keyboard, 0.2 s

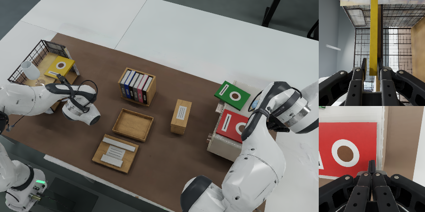R 452 908 413, -16 98 8, 89 18 -42, 0. L -547 1020 773, -66 -3 75, -2 100 3, 22. Camera 1189, 0 87 50, 100 0 0

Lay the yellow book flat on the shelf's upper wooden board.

L> d1 r1 w1 z14
